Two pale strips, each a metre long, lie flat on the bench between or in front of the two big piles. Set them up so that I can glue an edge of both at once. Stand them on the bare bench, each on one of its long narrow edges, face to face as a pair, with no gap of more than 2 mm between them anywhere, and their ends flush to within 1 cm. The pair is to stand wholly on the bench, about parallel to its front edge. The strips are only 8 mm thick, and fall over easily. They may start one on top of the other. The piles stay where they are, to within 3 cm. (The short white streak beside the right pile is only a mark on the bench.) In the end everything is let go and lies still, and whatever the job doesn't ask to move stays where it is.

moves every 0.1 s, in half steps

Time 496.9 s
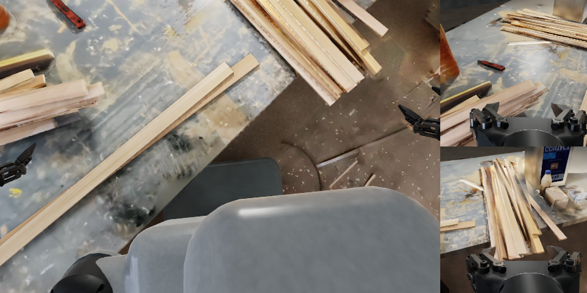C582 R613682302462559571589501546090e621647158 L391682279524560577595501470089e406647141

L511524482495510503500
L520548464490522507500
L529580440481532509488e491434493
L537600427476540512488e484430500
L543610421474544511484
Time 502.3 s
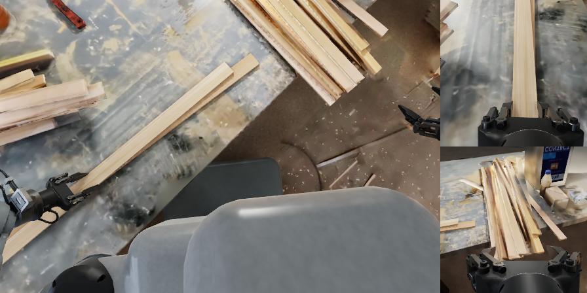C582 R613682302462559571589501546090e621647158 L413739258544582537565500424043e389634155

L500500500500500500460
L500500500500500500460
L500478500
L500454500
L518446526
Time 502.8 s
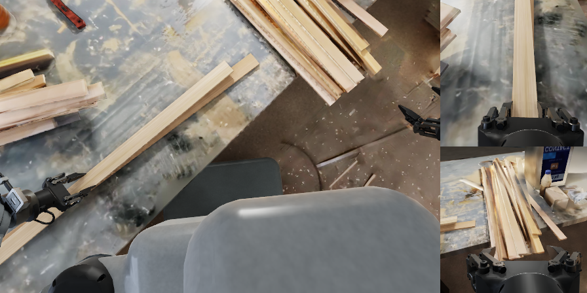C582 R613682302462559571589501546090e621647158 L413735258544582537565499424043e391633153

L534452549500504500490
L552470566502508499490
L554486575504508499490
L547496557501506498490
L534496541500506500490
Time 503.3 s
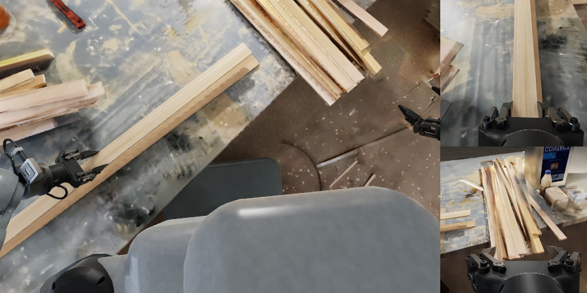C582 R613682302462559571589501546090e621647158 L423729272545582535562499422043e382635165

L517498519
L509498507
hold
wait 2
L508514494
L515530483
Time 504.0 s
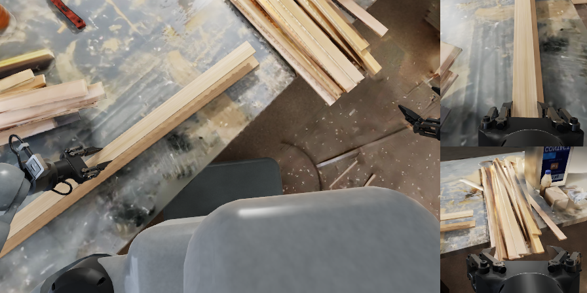C582 R613682302462559571589501546090e621647158 L426731274545582535561500421043e380635168

L517542478
L517546478
L508536486
L502526492
L498512499500500500517
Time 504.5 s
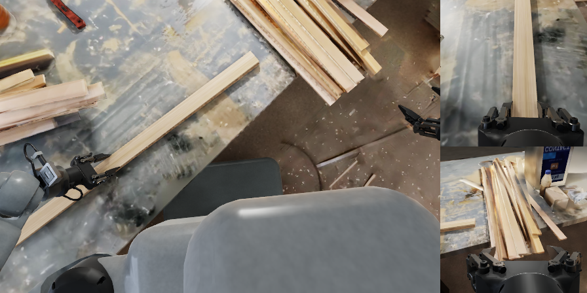C582 R613682302462559571589501546090e621647158 L428739271546582535561500421043e379635170

L501504498500500500517
L501500498500500500514
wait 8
L500502500
L500504500
L500506500
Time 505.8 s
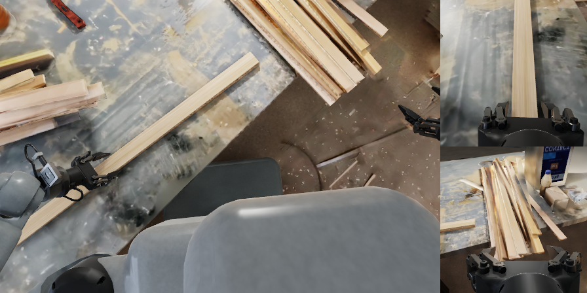C582 R613682302462559571589501546090e621647158 L429740271546582535561500421058e379635170

L500506500
L498508501
L499510502
L500506500
L500506500
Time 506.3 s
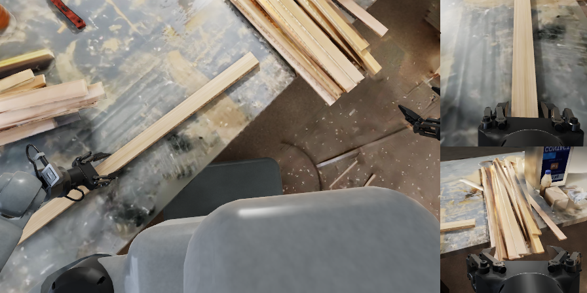C582 R613682302462559571589501546090e621647158 L428741271546582535561500421058e379635171

L499508502
L499508502
L500506500
L499508502
L500500500
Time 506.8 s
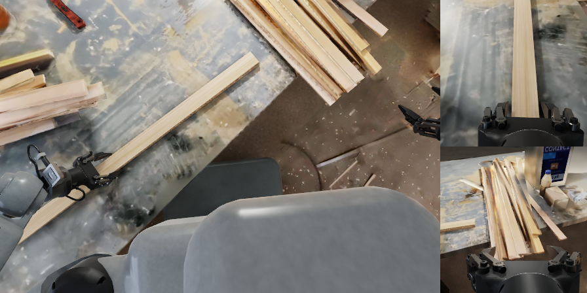C582 R613682302462559571589501546090e621647158 L429742271546582535561500421058e378635172

L500500500
hold
hold
L499500502500500500460
L499500502500500500460
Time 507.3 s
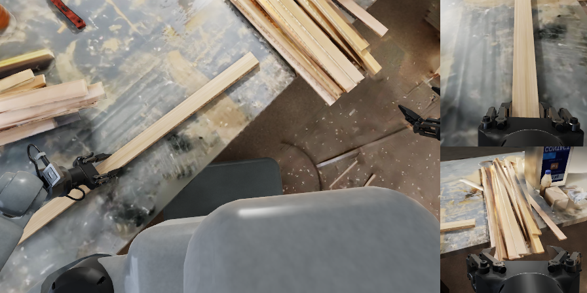C582 R613682302462559571589501546090e621647158 L429742271546582535561500421045e378635172

L500500500500500500460
L500502500500500500460
L500502500500500500460
L500500500500500500460
R467504505501490498495 L501498498
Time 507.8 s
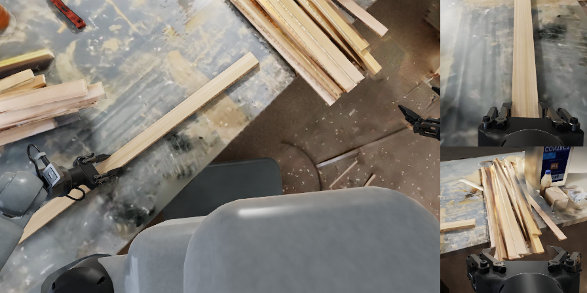C582 R613682302462559571588501547090e622647159 L429742271546582535561500421043e378635172

R433508508499482498495 L501496498
R393514512497470497491e543450533 L500488500
R375516517497464495494e557436549 L499480502
R364524512493460494491 L499478504
R361522513495460496494 L501480504
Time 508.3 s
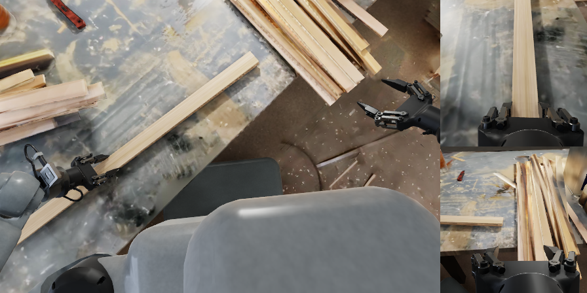C582 R586685306446561558573499568079e633639171 L428739271546582535561499421043e379635170

R363518516497460495490 L503478503499500498490
R363518516497460495493e566464620 L506472500495498495490
R361516515497460495490e563462638 L506474500494498492490
R360522511495458495493 L508480500493498490490
R358518510497458495491 L506484500491496489490
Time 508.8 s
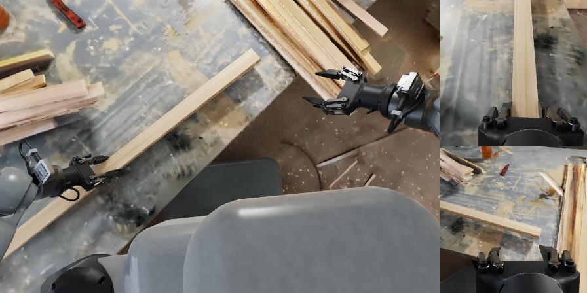C582 R553689311433565537547498588065e647633202 L430735269551581530562490422043e380635169

R361518513497460495494 L506486500488496490490
R362518510497460495491 L506486500489498489490
R362518510499458496493 L506486500491498489490
R363522501505458497491 L504488499488496490490
R366526496507458498494 L508486500489498489490
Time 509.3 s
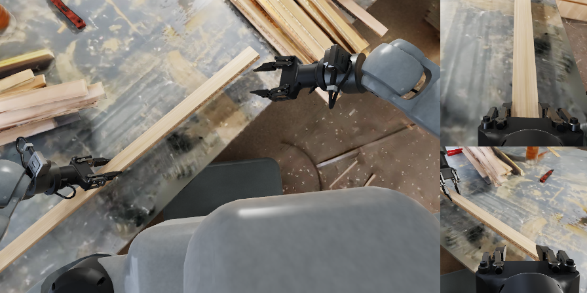C582 R520694314427567514514495599053e646632245 L432732267558579521563474426043e378635173

R372530481510458501493 L508486500489498489490
R375532473518460503495 L507488498489496489490
R385538460522462504495 L507488498489496489490
R392540449525460507500 L507488498487496488490e489488524
R407540445526464509500 L509490498487498488490e489488526
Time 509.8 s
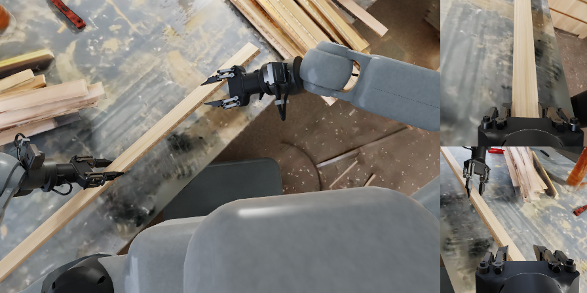C582 R491701307422562502481474595046e634634271 L435729265566574514561459432043e376634177

R419540442528468510500 L507490496489498489490
R429540435528472510500 L507490496489496489490
R435538428528472512500 L508490494487496488490
R441538428529472514500 L507492496489498489490
R445538431529474514500 L507492498490498491490
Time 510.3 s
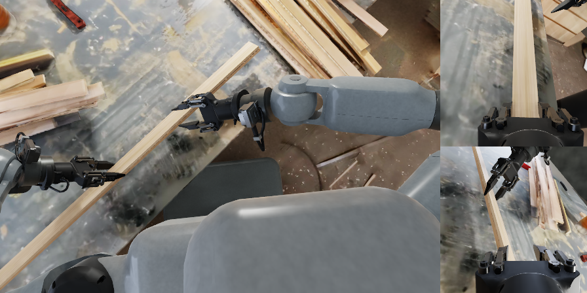C582 R474709294415552500465444575046e626641280 L437727264572569508558446439043e374633181

R446540427529474514500 L505494497493498494490
R446538427529474514500 L505494497495498495490
R447538429528474512500 L504496499e497490510
R448536434528476512500 Le497488510
R459530447522480510500 L501498502
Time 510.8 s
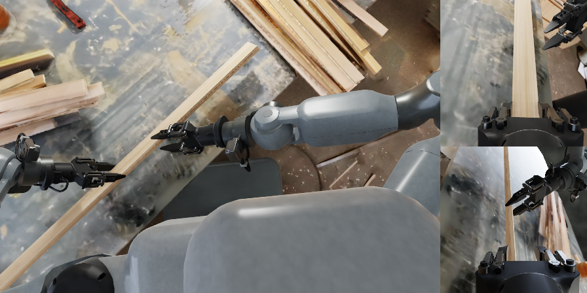C582 R460717279410542494460421547046e616650287 L437727263574567506557442442043e374632183

R470526458514486508500 L501496504
R484514481507494504500 L501496504
R495506488 L501496504
L503496505
L503496503
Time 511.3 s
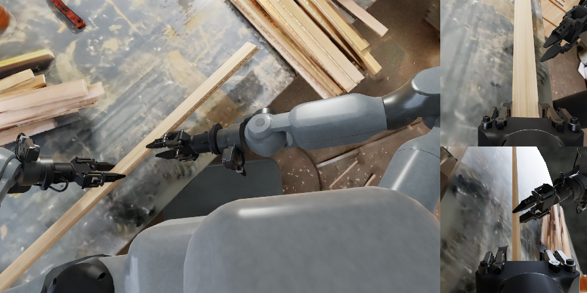C582 R458719275409540492460418541046e612653289 L437727263574567506557442442043e374632183

L503496503
L501496502
L501496502
L503496503
L503496503
L501496502
L501496502
L503496503
L503496503
L501496502
L501496502
L503496503
L503496503
L501496502
L501496502
L503496503
L503496503
L501496502
L501496502
L503496503
L503496503
R482510497 L501496502
R464520494 L501496502
R446528491 L503496503
R438530491 L503496503
R446524491 L501496502
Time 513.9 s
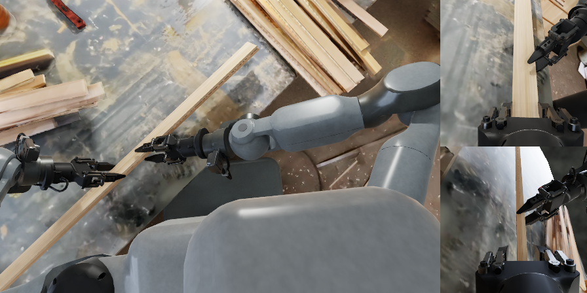C582 R448725273409541492460418541046e602660293 L437727263574567506557442442043e374632183

R457516492 L501496502
R475506499499500502460 L503496503
R489500501499500502460 L503496503
R498498506500500500466 L501496502
R501500504500500500485 L501496504
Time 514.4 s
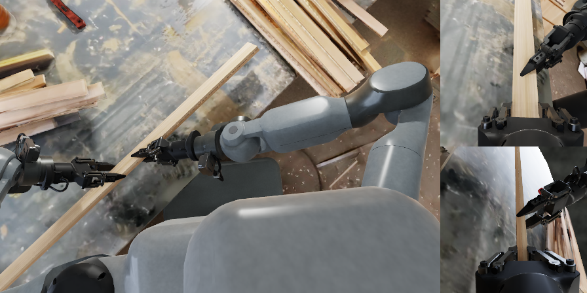C582 R444727272409540491460418541016e598663294 L437727263574567506557442442043e374632183

R501500504500500500484 L501496504
R501500504500500500484 L501496502
R501500504 L501496502
R501500504 L501496504
R501500504 L501496504
R501500504 L501496502
R501500504 L501496502
L501496504
L501496504
L501496502
L501496502502500501524
L501496502502500501524
L501496502501500498521
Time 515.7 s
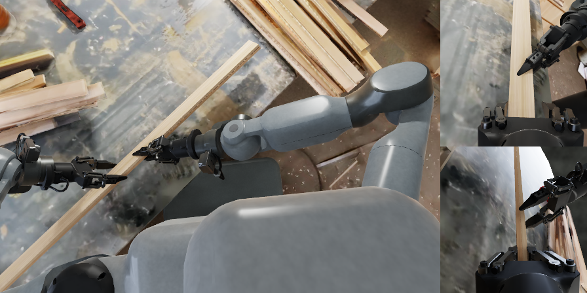C582 R444728273409541492459419541016e598662294 L438727263574567506557442442062e374632183

R495492495 L499498504500500500507
R495492495
R495494495
R495494495
R497494495
R497494497
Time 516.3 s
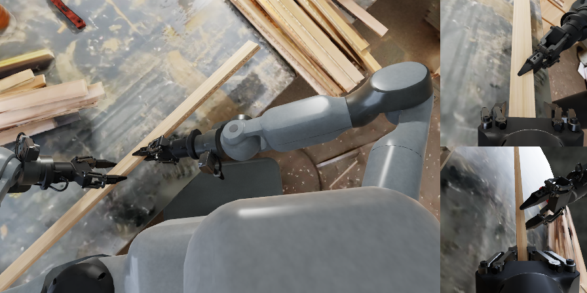C582 R444728273409541492459418541016e598662294 L437726263574567506557442442066e374632182

R497494497
R497494497 L482484499
R497494497 L464468496
R497494497 L432444491506498502500
R497496497 L414424482509498505500
R500500494492500492490 L411422461523494513500
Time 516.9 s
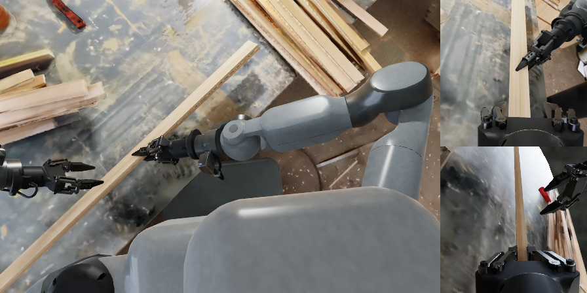C582 R444728273410542491458420543016e597662295 L423713259572568510558447438066e380632170

R504502493482500483490 L422426439536494520500
R504498495477500479490 L433430421542494522500e615470349
R503498497474500474490 L440430419545496525500e631464366
R503498497473500472490 L442436417539496523500
R502496499474500474490 L445440422537496523500
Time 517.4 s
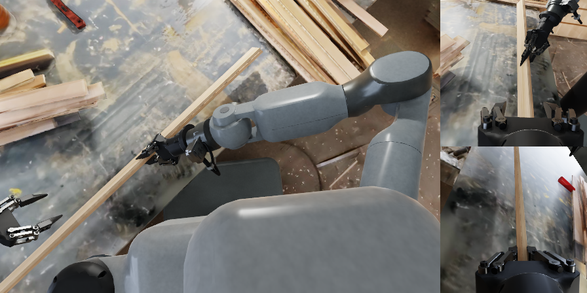C582 R447730270422558479442444560016e594657298 L406696239557572539568486428066e408628137

R502500499474500474490 L455456444529496516500e596480446
R504504499472500474490 L468470460520494512500e562466470
R502502501474500474490 L483486479509498507500
R502502501474500474490 L494496492
R501502498476500475490 Le497478503
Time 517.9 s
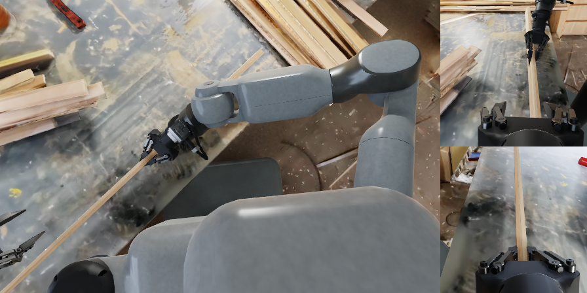C582 R449731268438568462432477570016e585654302 L400690233551571550570500428066e422625130

R502504501477500477490 Le497474503
R501506498481498480490 L501502496
R502510499483500481490
R500516500487500488490
R498520499491500493490
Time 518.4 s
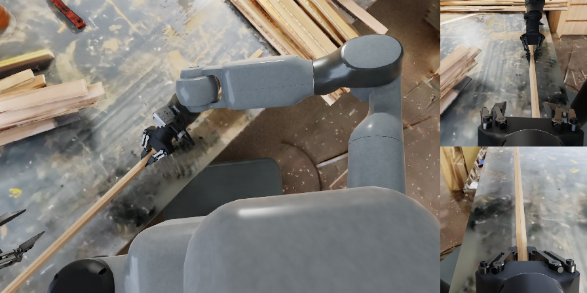C582 R450733267448571452430498572016e578653304 L400690233551571549570500428066e421622130

R501516498
R504508495
R503504497
R503504497
R504502495
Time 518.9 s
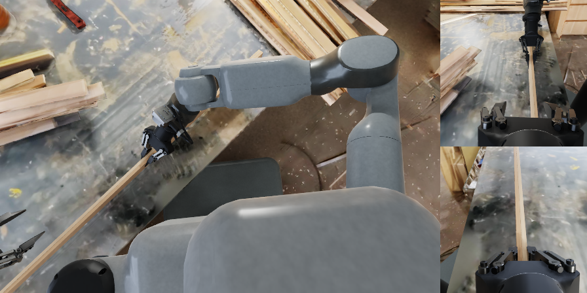C582 R449735268449571451431500572016e577654304 L401690233551571549570500428066e421622130

R504502495
R504502495
R504502495
R504502495
R504502495
R503502497
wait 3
R500504500
R500508500
R500510500
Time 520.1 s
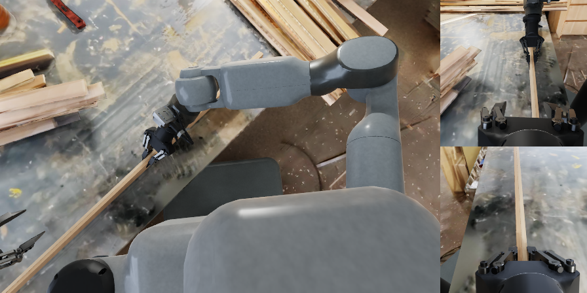C582 R450736267449570450430501572016e577654304 L401690233551571549570500428066e421622130

R499508502
R498506501
R498508501
R498506499
R500506500
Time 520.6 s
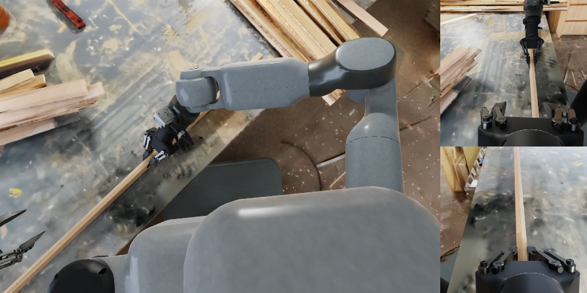C582 R450738267450570450430501572016e576655304 L401690233551571549570500428066e421622130

R498508501
R498510501
R498510501
R499510502e504516495
R501512502e504518495
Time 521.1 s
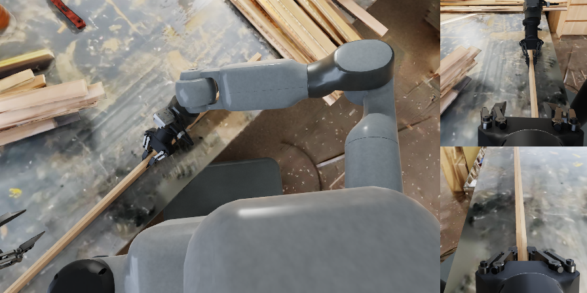C582 R449739267449570450430500571016e576656303 L401690233551571549570500428066e421622130

R500500500
R500500500
hold
hold
hold
R499502502500500500514
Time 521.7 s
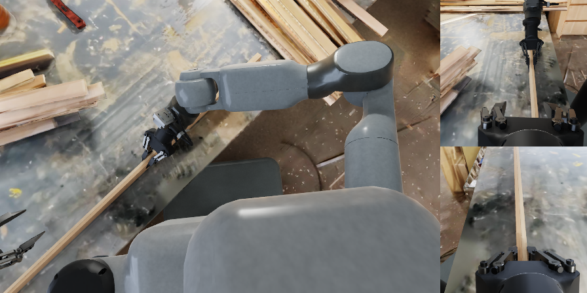C582 R449739267449570450430501572017e576657303 L401690233551571549570500428066e421622130

R499502502499500502508
R501502502500500500505
hold
hold
hold
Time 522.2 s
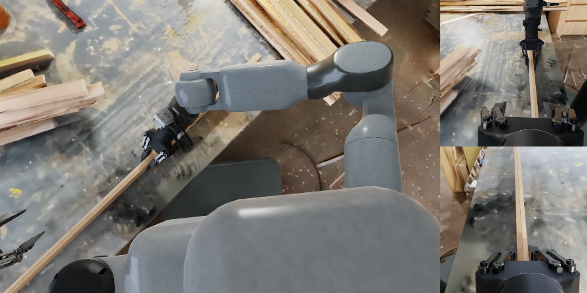C582 R449739266449570450430501572024e576658303 L401690233551571549570500428066e421622130

R499500504502500501512
R499500502502500501512
R499500502500500500509
hold
hold
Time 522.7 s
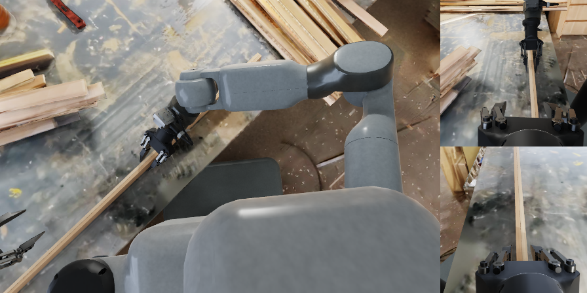C582 R449739267449570450430501572035e576657303 L401690233551571549570500428066e421622130

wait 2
R503478503
R509458507
R514430516
R520412524
R529398537
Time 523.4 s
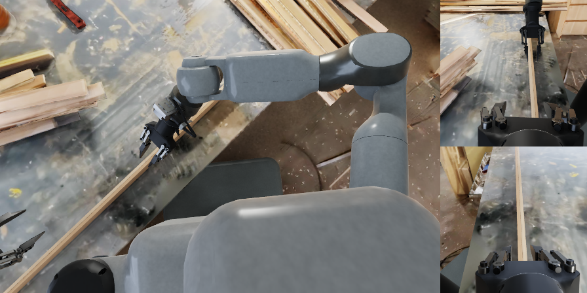C582 R453724269450570449430502571035e581650304 L401690233551571549570500428066e421622130

R538396544
R539404546
R537410546
R528434535
R518454526
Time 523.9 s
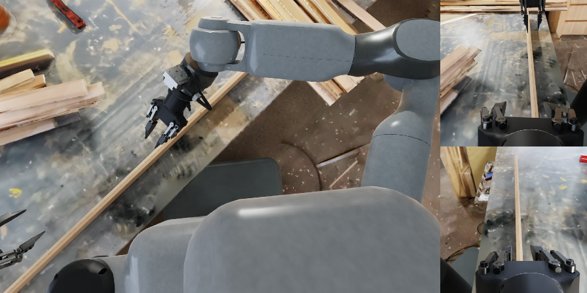C582 R461703278449570449430501571035e590638304 L401690233551571549570500428066e421622130

R509480511
R503494505
hold
hold
hold
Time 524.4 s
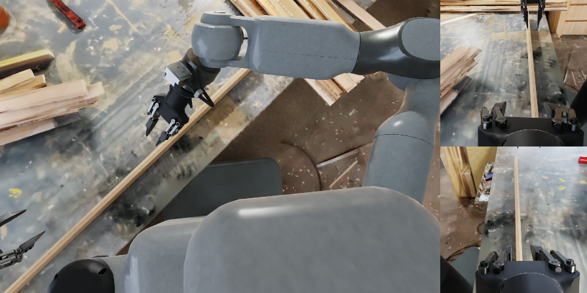C582 R462702279449570450430500571035e591637303 L401690233551571549570500428066e421622130

hold
hold
hold
hold
hold
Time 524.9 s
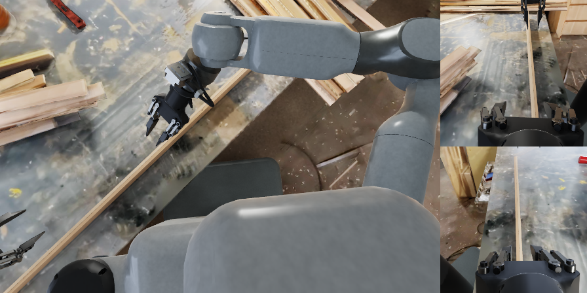C582 R462702279449570450430501571035e591637303 L401690233551571549570500428066e421622130

hold
hold
hold
hold
hold
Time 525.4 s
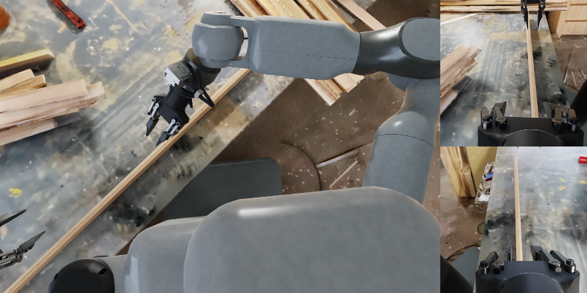C582 R462702279449570450430501571035e591637303 L401690233551571549570500428066e421622130

done
